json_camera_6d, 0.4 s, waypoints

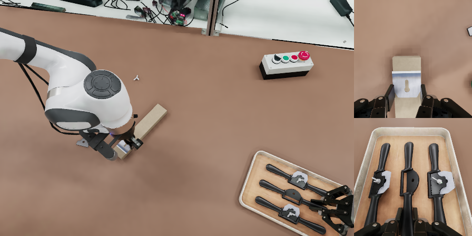R 410 260 709, -52 16 84, 43 -80 41, 20. L -163 79 797, -4 42 91, -77 -59 24, 44. Camera 771, 0 -46 -89
{"right": {"position": [0.410, 0.260, 0.709], "rotation": [-0.742, -0.575, -0.345, 0.429, -0.803, 0.415], "gripper": 0.020}, "left": {"position": [-0.163, 0.079, 0.797], "rotation": [-0.639, 0.687, -0.346, -0.768, -0.592, 0.244], "gripper": 0.044}}

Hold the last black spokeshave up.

{"right": {"position": [0.399, 0.238, 0.674], "rotation": [-0.741, -0.575, -0.345, 0.429, -0.802, 0.415], "gripper": 0.000}, "left": {"position": [-0.163, 0.079, 0.797], "rotation": [-0.639, 0.687, -0.347, -0.768, -0.592, 0.244], "gripper": 0.005}}
